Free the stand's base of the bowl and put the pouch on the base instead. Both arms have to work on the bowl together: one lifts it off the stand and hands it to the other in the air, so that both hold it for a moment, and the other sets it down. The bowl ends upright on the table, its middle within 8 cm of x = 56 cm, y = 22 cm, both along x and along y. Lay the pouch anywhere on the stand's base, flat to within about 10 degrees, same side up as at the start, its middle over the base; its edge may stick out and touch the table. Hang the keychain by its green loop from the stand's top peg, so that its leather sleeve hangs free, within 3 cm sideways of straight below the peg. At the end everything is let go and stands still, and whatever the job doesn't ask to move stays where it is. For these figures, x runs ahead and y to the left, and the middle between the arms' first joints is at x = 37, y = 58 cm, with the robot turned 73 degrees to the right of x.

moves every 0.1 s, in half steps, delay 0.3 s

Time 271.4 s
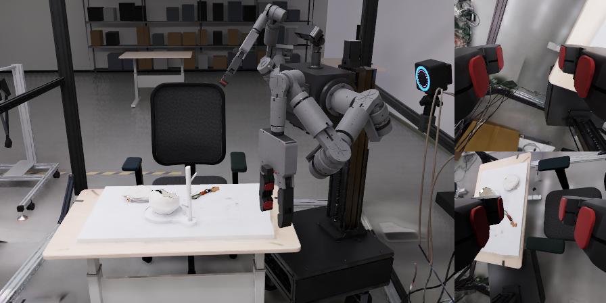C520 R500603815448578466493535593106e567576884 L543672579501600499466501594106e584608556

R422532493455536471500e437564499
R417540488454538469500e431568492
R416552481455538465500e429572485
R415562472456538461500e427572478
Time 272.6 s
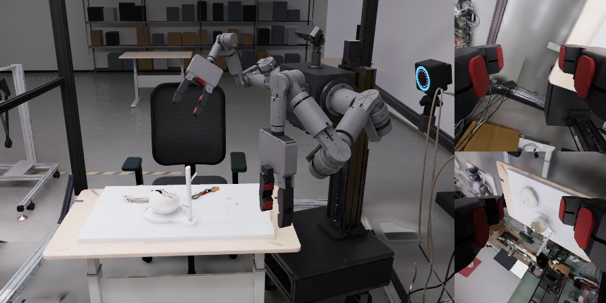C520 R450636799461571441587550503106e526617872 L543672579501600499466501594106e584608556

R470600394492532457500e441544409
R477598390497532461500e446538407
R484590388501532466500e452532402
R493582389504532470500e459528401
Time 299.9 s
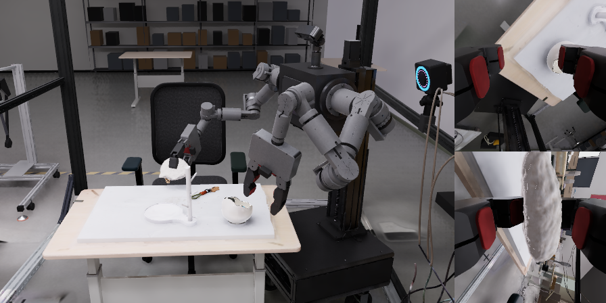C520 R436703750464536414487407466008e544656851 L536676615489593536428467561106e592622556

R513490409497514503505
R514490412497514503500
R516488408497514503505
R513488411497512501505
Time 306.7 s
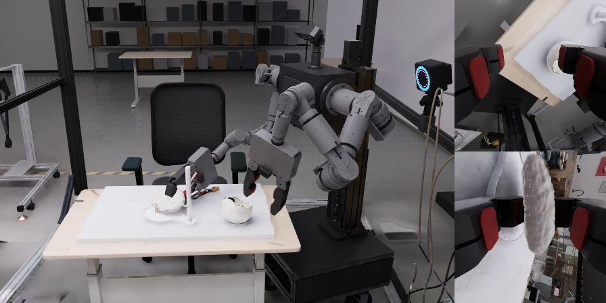C520 R441708681440535428477406473007e568670792 L536676615489593536428467561106e592622556

hold
R500498500500500500505
hold
hold
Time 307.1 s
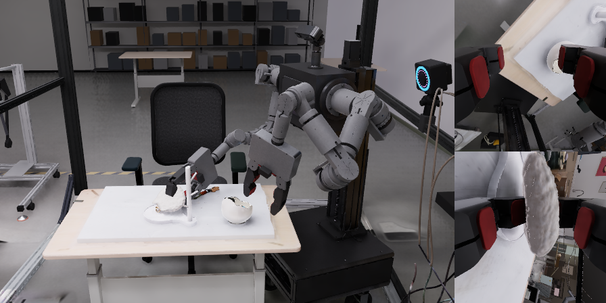C520 R441707681440535428477406473006e568670792 L536676615489593536428467561106e592622556

R500500500500500500505
R500500500500500500505
hold
R500500500500500500505
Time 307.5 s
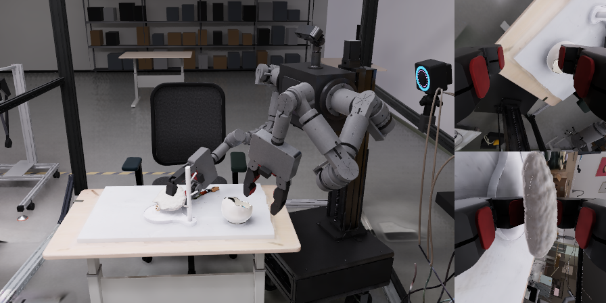C520 R441707681440535428478406473011e568670792 L536676615489593536428467561106e592622556

R500500500500500500505
hold
hold
R500500500500500500505
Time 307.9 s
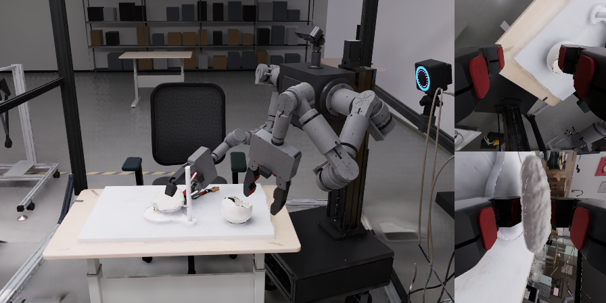C520 R441707680440535428478406473015e568670791 L536676615489593536428467561106e592622556

R500500500500500500505
hold
R500500500500500500505
R500500500500500500505
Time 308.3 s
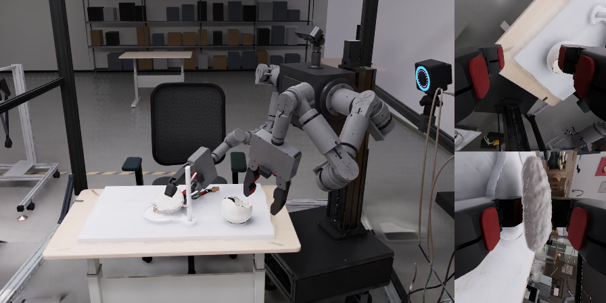C520 R441707681440535428478406473014e568670791 L536676615489593536428467561106e592622556

hold
R500500500500500500505
R500500500500500500505
hold
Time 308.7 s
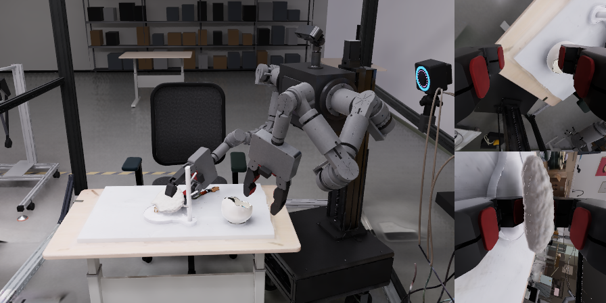C520 R441708681440535428477406473008e568670791 L536676615489593536428467561106e592622556

hold
R500500500500500500505
R500500500500500500505
hold
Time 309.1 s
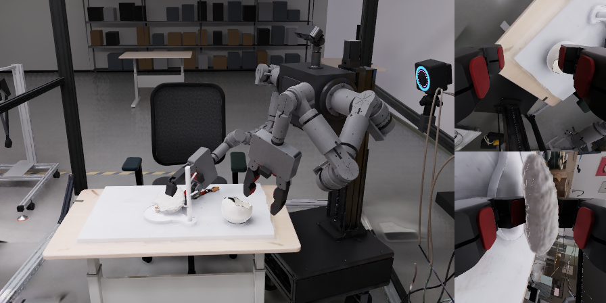C520 R441708681440535428477406473003e568670791 L536676615489593536428467561106e592622556

R500500500500500500505
R500500500500500500505
hold
R499500502500500500505
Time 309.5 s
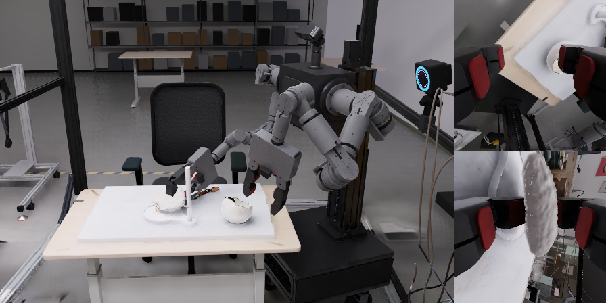C520 R441707681440535428477406473010e568670791 L536676615489593536428467561106e592622556

R500500500500500500505
R498496499
hold
R500500500500500500505
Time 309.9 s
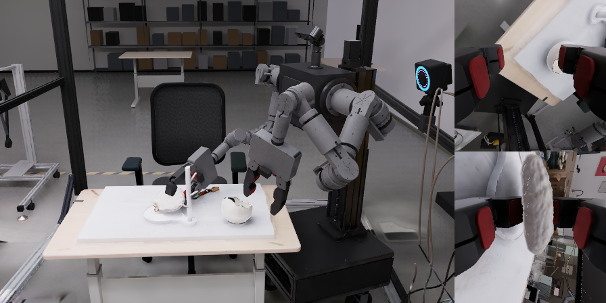C520 R441707681440535428477406473012e568670792 L536676615489593536428467561106e592622556

R500500500500500500505
R500502500500500500505
R500500500500500500505
R500498500500500500505
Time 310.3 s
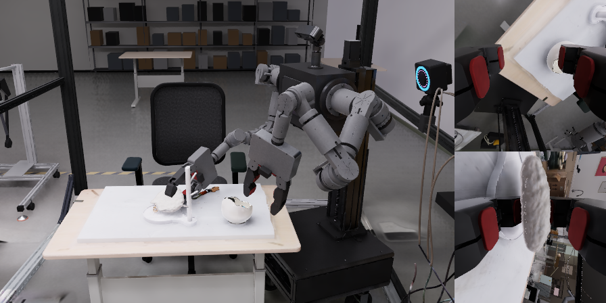C520 R441707681440535428477406473015e568670792 L536676615489593536428467561106e592622556

hold
R491492488510500491500
R482482479521500484505
R478482477524500481505
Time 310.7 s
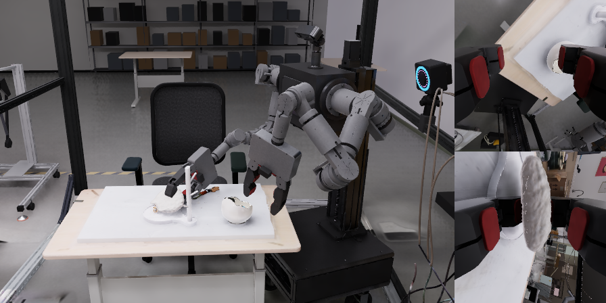C520 R441707681440535428477406473011e567670790 L536676615489593536428467561106e592622556

R477480475524502481500
R480486474524502481505e332484531
R472488477526500482505e348450480
R476500485526500480505
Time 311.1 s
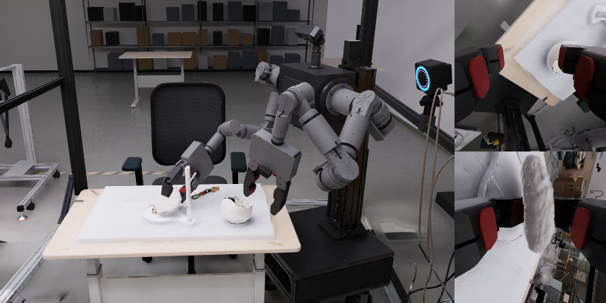C520 R438704676445551433467414462006e557665778 L536676615489593536428467561106e592622556

R480492474524500481505
R491494482512500489535e435448475
R496498492503500497535e460484516
R501508498500500500521
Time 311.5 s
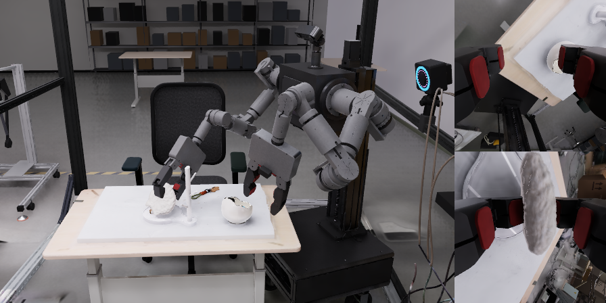C520 R432704673454570446455429446009e530657776 L536676615489593536428467561106e592622556

R499512502500500500513
R501514503e483504524
R501518503500500500508e479504531
R516512514500500500512
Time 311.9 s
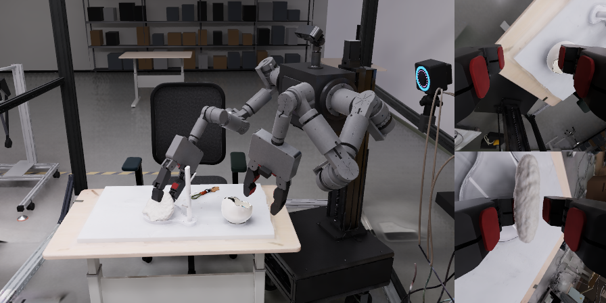C520 R432705670456573448453432444045e522651774 L536676615489593536428467561106e592622556

R522502527
R525498532e495516545
R528502535500500500508e488514551
R524502534500500500509
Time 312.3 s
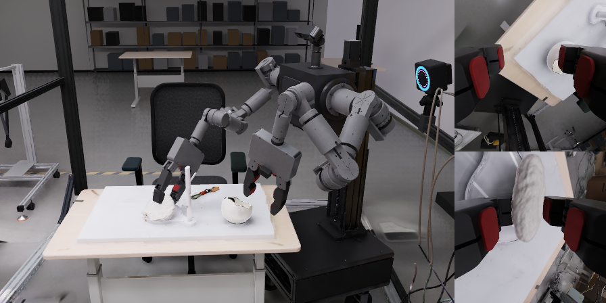C520 R434707672456573447453432444045e520653780 L536676615489593536428467561106e592622556

R524502534
R528502533
R527500533500500500511e493506544
R528496535498502499505e492508552
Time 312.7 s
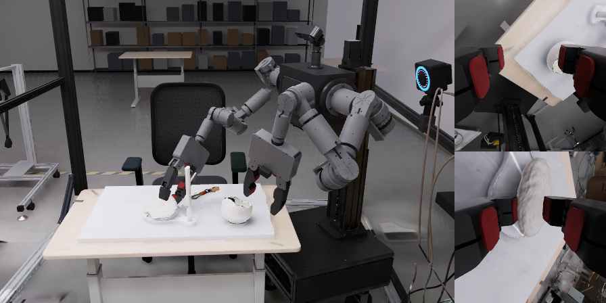C520 R440707679456573447453431444041e520657788 L536676615489593536428467561106e592622556

R527492537496502501505
R531474539485506501534
R533458544477510500532
R531450543474510501533e551526590
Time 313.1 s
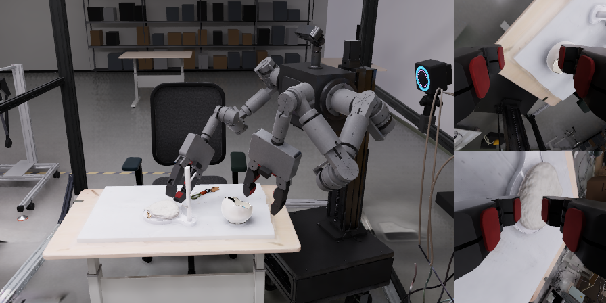C520 R446706686456572447453431445050e522660798 L536676615489593536428467561106e592622556

R530450540473510503531e557520590
R518474526485506501507
R506496508
hold
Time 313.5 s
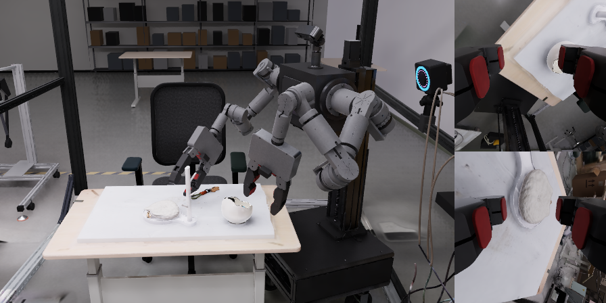C520 R453697694452562438451422461104e530665812 L536676615489593536428467561106e592622556

hold
hold
hold
R512498519483508488500
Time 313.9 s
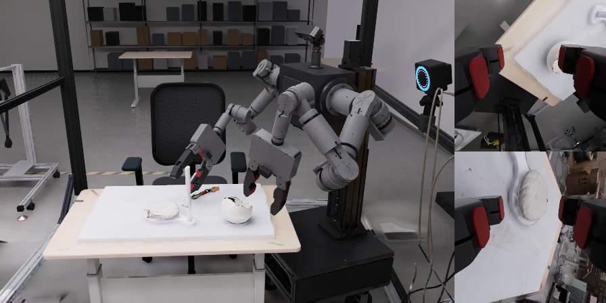C520 R454695696451559437450421465106e535666819 L536676615489593536428467561106e592622556

R523498536467514473500
R526504545463518468500
R529504544463518468500
R530504542463518468500
R529504544463518468500
R528504542463516468500
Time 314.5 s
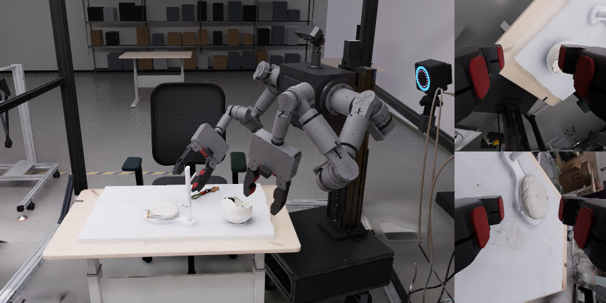C520 R458695703454553429434426488106e546667830 L536676615489593536428467561106e592622556

R528506542461516465500e576476555
R526510541461516465500e565472549
R520512539463516466500
R521516535464512464500
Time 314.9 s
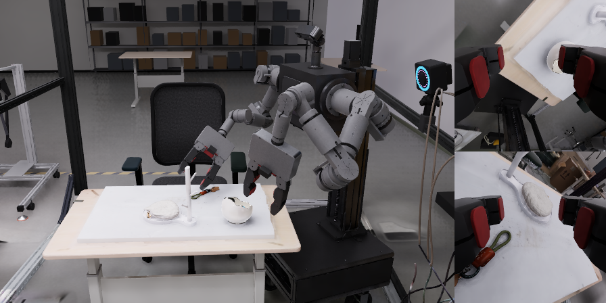C520 R464695711456542421418444515106e561663845 L536676615489593536428467561106e592622556

R519522536464512464500
R516526533465512462500
R516530533463510459500
R509514516478504477500
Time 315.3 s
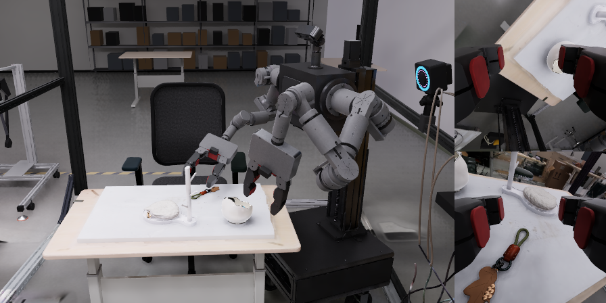C520 R469698719457531415410474535106e570657855 L536676615489593536428467561106e592622556

R503498503494502494500
R503498497
R500500500
hold
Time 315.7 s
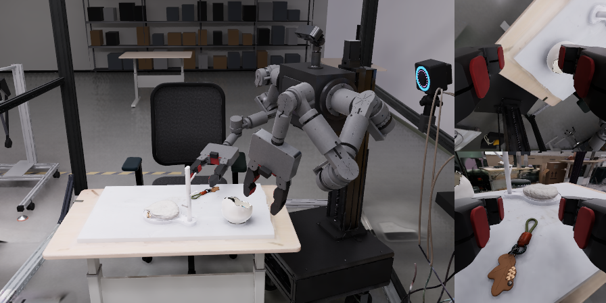C520 R471704725458524412410500543106e572654858 L536676615489593536428467561106e592622556

hold
hold
hold
R491520488
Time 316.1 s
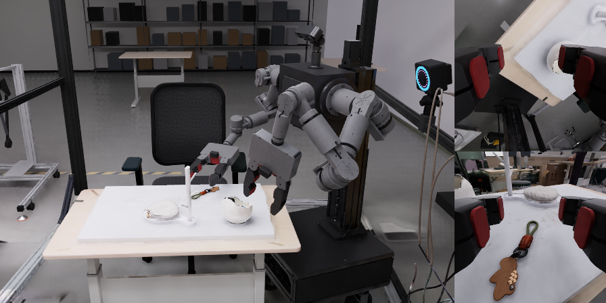C520 R471703724458524412410500543106e572655857 L536676615489593536428467561106e592622556

R483542475
R482548468
R482546468500498500500
R485532476
R493520485
R495516490
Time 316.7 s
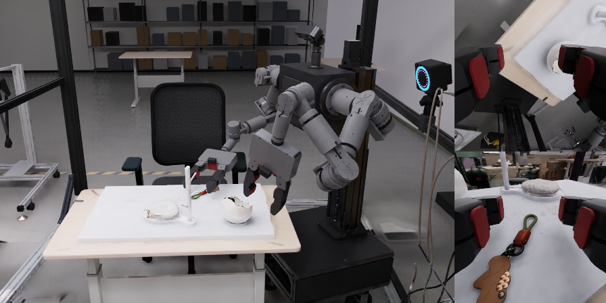C520 R468712720458525413410500543106e569659851 L536676615489593536428467561106e592622556

R495516490
R498510493
R501508496
R500508500
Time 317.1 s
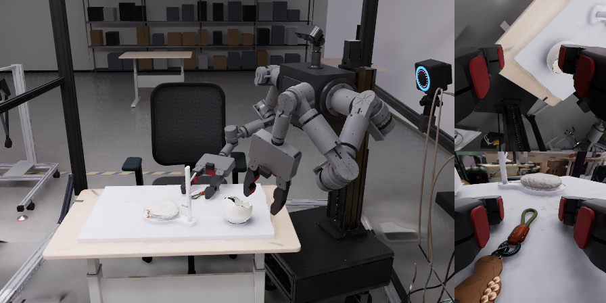C520 R466717717458525412410500543106e567662846 L536676615489593536428467561106e592622556

R500506500
R500504500
hold
hold
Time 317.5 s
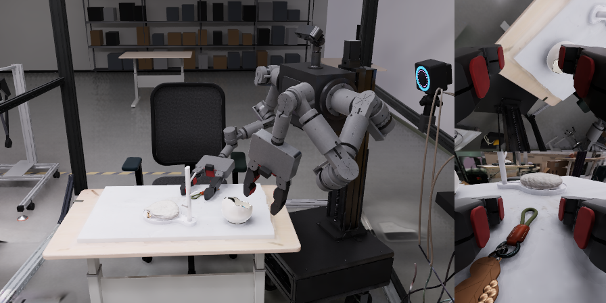C520 R465717717459524412410501543106e567663845 L536676615489593536428467561106e592622556

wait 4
R501502496499498502460
R501502492499498502460
R500500500500500500460
R500500500500500500460
R503508499502500501479
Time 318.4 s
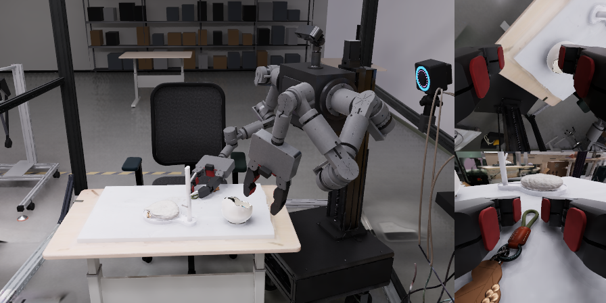C520 R465717716459523412410501543057e567663844 L536676615489593536428467561106e592622556

R500506500
hold
hold
hold
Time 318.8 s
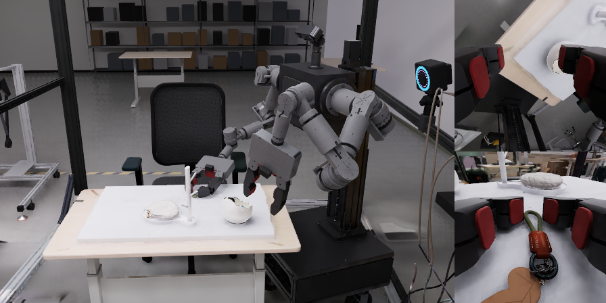C520 R465718716459524412410500543014e566664844 L536676615489593536428467561106e592622556

hold
hold
hold
hold
